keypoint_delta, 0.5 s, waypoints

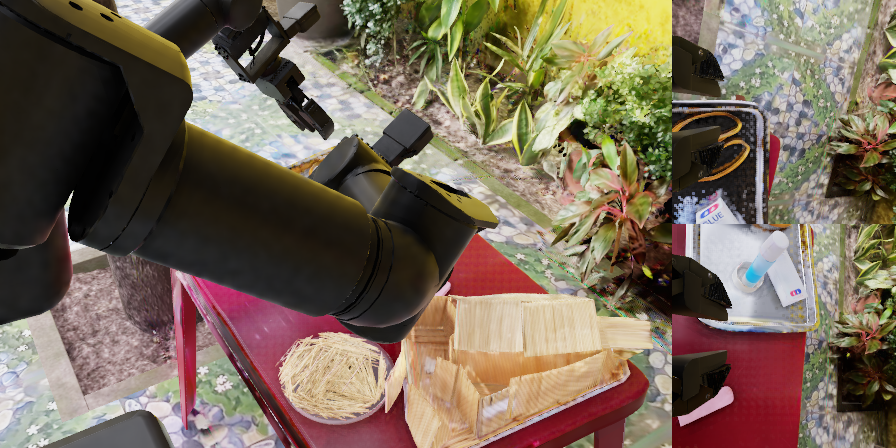R 99 681 893, 39 77 49, 64 15 -75, 33. L -35 668 1206, 48 85 20, 62 -16 -77, 33. Camera 740, 0 59 81, 100 0 0

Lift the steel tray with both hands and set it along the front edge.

R496506506504500497498499504 L518516517498501507501499498
